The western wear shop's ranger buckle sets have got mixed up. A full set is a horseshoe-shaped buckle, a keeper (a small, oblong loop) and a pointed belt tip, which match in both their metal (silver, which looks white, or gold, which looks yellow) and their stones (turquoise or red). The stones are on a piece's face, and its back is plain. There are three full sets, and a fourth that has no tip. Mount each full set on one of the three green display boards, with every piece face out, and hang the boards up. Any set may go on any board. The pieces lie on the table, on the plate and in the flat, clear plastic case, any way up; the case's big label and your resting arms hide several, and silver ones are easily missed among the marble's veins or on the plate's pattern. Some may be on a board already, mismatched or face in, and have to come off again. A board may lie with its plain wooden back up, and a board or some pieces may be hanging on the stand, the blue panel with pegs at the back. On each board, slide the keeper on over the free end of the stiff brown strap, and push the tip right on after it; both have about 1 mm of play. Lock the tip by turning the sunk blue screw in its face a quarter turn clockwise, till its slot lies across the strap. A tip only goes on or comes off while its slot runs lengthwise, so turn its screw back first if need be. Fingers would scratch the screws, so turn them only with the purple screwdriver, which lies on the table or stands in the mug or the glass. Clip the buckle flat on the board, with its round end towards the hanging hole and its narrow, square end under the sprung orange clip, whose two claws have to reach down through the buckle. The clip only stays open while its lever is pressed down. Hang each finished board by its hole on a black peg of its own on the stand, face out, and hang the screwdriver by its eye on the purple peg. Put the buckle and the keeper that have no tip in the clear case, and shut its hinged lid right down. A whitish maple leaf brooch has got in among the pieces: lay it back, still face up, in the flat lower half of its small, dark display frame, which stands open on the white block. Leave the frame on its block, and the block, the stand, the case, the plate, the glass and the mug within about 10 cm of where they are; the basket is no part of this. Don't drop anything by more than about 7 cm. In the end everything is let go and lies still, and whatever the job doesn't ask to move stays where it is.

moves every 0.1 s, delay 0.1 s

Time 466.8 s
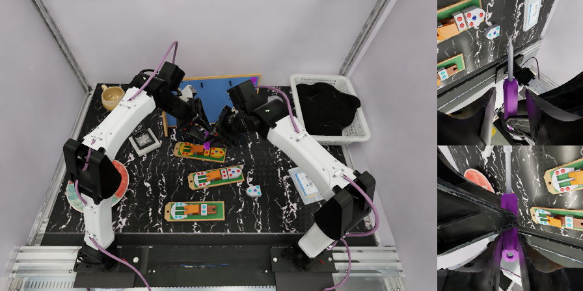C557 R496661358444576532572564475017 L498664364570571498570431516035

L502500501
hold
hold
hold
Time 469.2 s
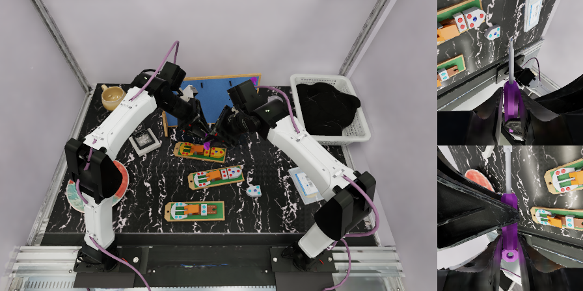C557 R496661358444576533572564475016 L499664365570572498571431515017

R500500500500500500514
R500500500500500500512
L498501503
L496502505501498502490
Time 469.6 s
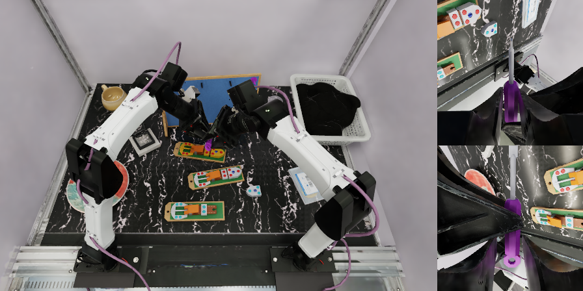C557 R497661358444576533572564475029 L500663363571570496570430515017

L495503505501498502490
L496503504
R500501498499500499500 L497503503
R501502497498500499500 L497502503
R510493492497500499500 L497502503
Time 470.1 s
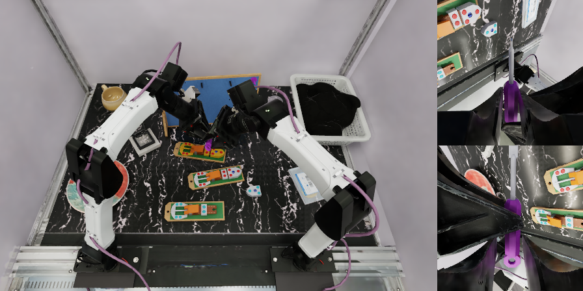C557 R497661358444576532572564475029 L500664363571570496570430515017

R518484487496500499500 L498502502
R522472488499500500500 L498501502
R522457490503500503500 L499501501
R519461491504500503500 L498501502
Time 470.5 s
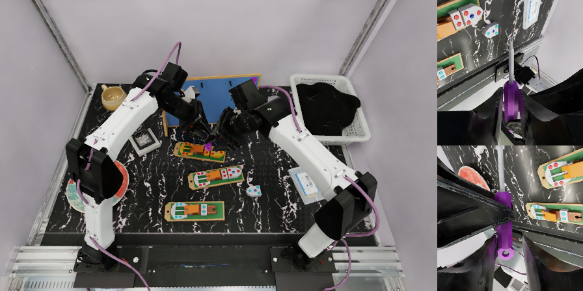C557 R500661356446579530574561472029 L500664363570571497571431515017

R511470492504499503500
R504482493502498502500
R501489495
R500488497
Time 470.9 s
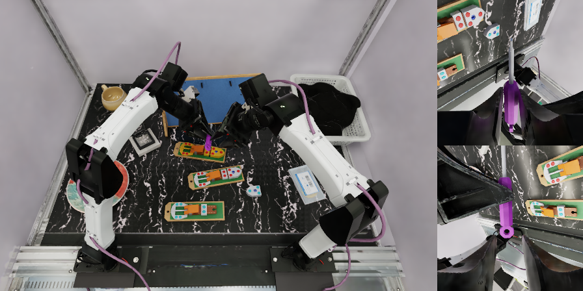C557 R504655354446578532574562473029 L499664364570571497571431515017

R499488498502499503500
R499488499502499503500
R499492499
R500493500
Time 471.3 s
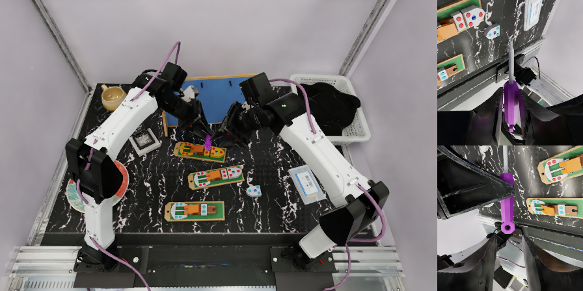C557 R503653354445577531573563474029 L499664364570571497571431515017

R501495500
R501497500
hold
hold
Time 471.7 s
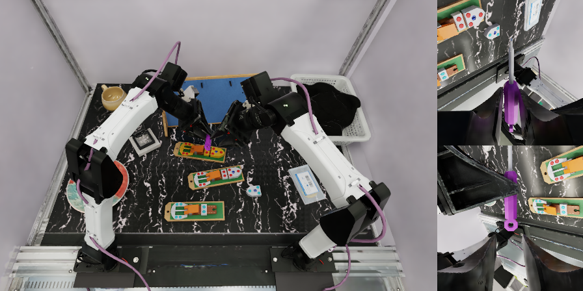C557 R503652354444576532573564475029 L499664364570571497571431515017

hold
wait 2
R508505507507499497506
R516509514514498493506
R536522519525494485505
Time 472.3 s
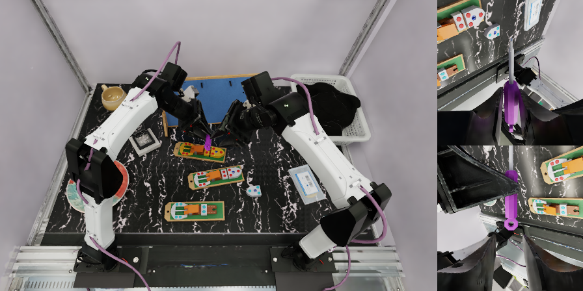C557 R504652354444576533573564477032 L499664364570571497571431515017

R553534523533491477500
R566544522537488469500
R572545523540485464500
R567540525540484460500
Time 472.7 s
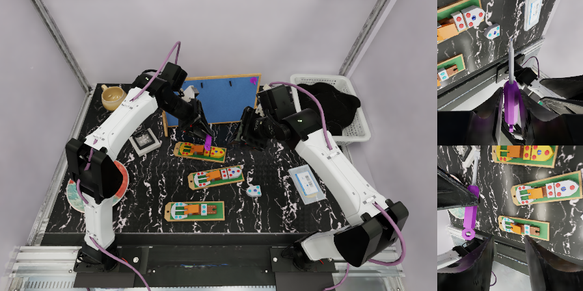C557 R520661356454575548585553499035 L499664364570571497571431515017

R562537528540484458500
R542525535541484458500
R527516541543485458500
R505499545545487460500
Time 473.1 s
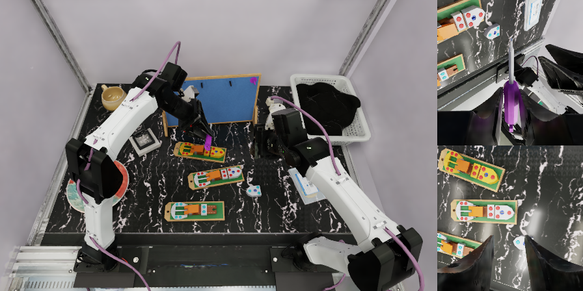C557 R537672360471569567595515527035 L499664364570571497571431515017

R488487544548488462500
R469472535550491467500
R459463526552495472500
R450458507550499479500
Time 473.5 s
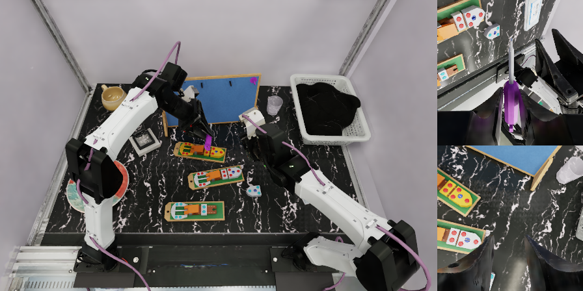C557 R531671368476545586585468541035 L499664364570571497571431515017

R447458492547503485500
R453464470541506491500
R460469454536508497500
R471481450527507498500
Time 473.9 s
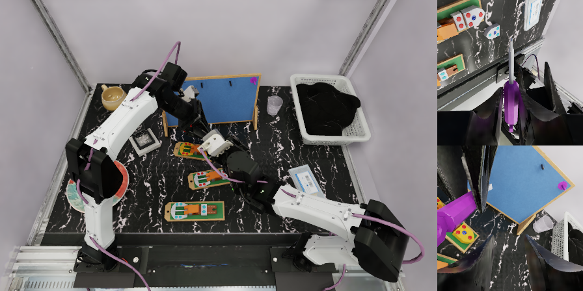C557 R510662362471511595573438529035 L499664364570571497571431515017

R478492452520506497500
R490500479512506496500
R496507502506505494500
R503509511502505496500
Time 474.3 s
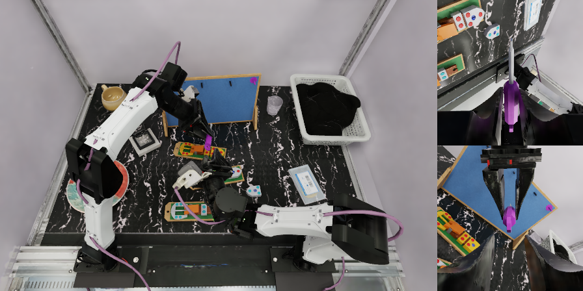C557 R498658348468493594569430518035 L499664364570571497571431515017

R504508509500504497500
R501505503
R499505501
R499505501
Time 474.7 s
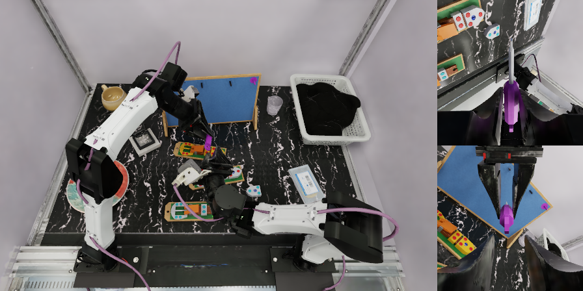C557 R500659351471493595567427514035 L499664364570571497571431515017

R499505501
R499505501
R500503501
hold
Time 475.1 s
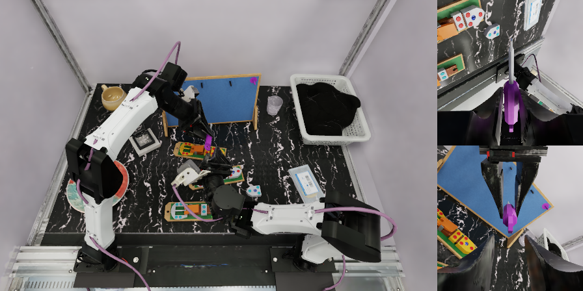C557 R499660351471493595566426515035 L499664364570571497571431515017

hold
hold
hold
hold
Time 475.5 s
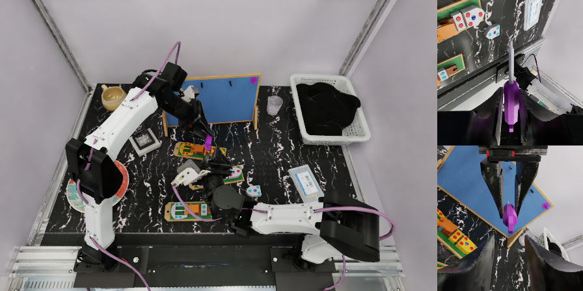C557 R499660351472493596566427514035 L499664364570571497571431515017

hold
R502501499499500504500
R504503498498500506500
R504502498498500505500
R504502498499500504500
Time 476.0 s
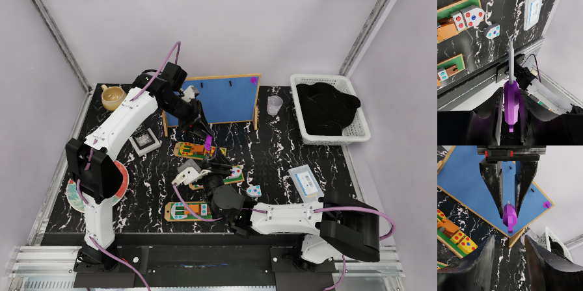C557 R499660351472493596569429515035 L499664364570571497571431515017

R504502498
R504502498
R504502498
R504503498
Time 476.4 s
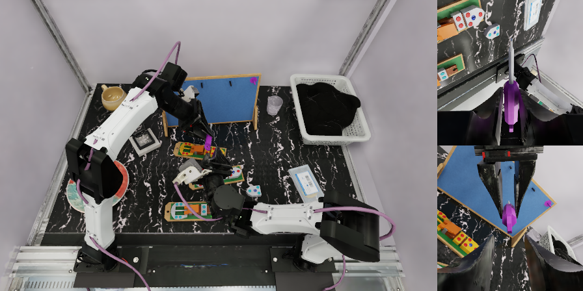C557 R499660351473492596571431515035 L499664364570571497571431515017

R504503498
R503502498
R502501499
hold
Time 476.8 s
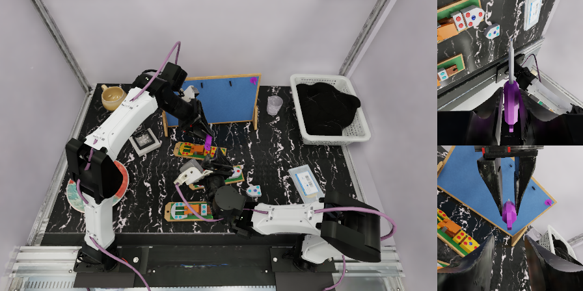C557 R500660351473493596571431515035 L499664364570571497571431515017

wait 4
R499500501
R499500502
R498500503500500499500
R498500505
R498500506
R497500508
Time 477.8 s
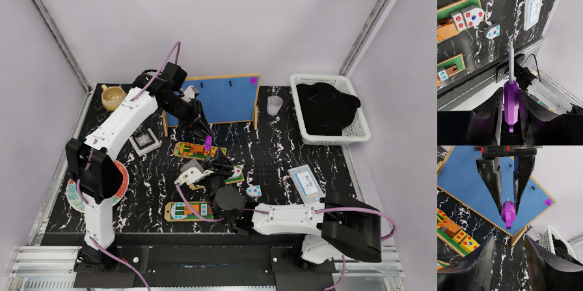C557 R500660351473493596571431515035 L499664364570571497571431515017

R495499509
R493499511
R491499512500498499500
R488499514500497499500
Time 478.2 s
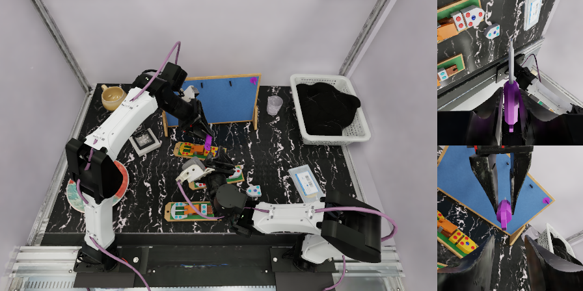C557 R502660353475493596571431513035 L499664364570571497571431515017

R487499515500497498500
R486499515500497498500
R486499515499497498500
R487500515499498498500
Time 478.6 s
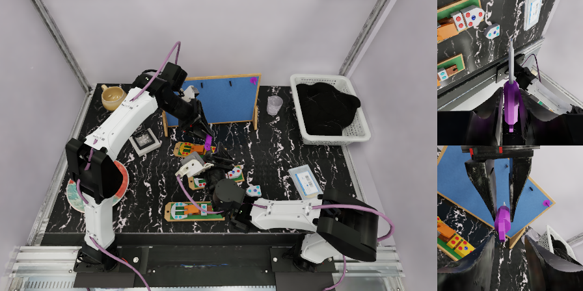C557 R501660356474492596571431513035 L499664364570571497571431515017

R487500515
R488502513
R490502511499498498500
R491502508499498498500
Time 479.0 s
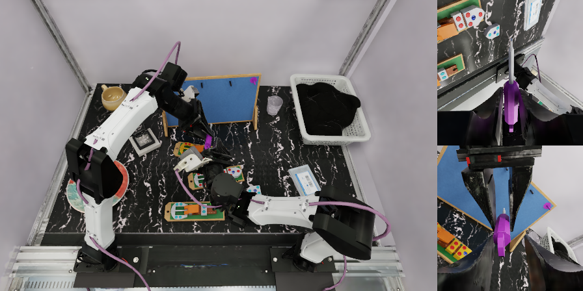C557 R500659359475492596572431513035 L499664364570571497571431515017

R491502507
R491502506
R491502506499498498500
R491502505499498498500
R491501505
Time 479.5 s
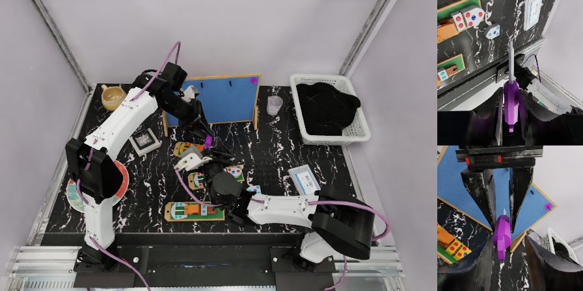C557 R500659360474492596572432514035 L499664364570571497571431515017

R493502504
R496502503
R498502501
hold
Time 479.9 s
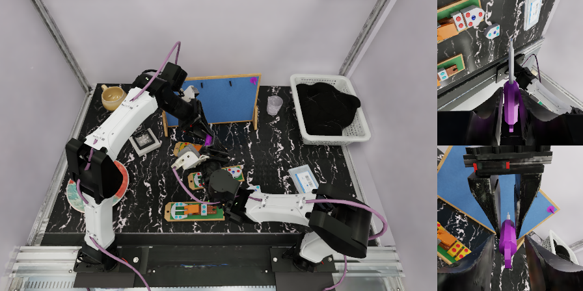C557 R498660361473493596570430515035 L499664364570571497571431515017

hold
hold
hold
R500499500501501500473
R500499500501501500473
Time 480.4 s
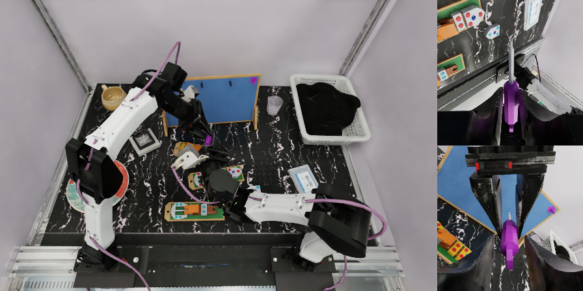C557 R497660361472494596570430516031 L499664364570571497571431515017

R500499500501501500481
R501498499501500500492
R501498499501500500493
R501498499501501500492
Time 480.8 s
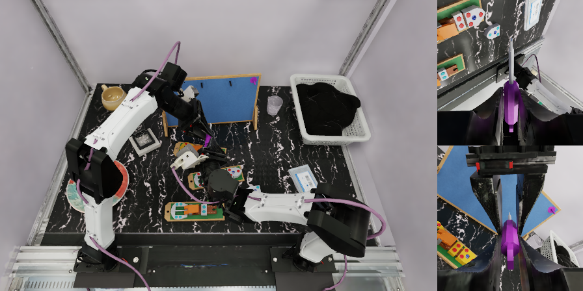C557 R497660361472494596570430515016 L499664364570571497571431515017

R502498499
R502498500
R502498500
R501498500
hold
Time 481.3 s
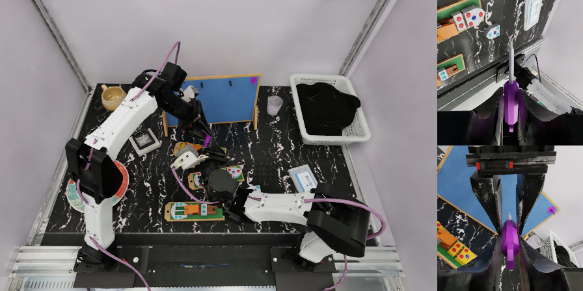C557 R497660361473494596570430515016 L499664364570571497571431515017

hold
hold
hold
L500500499500499500514
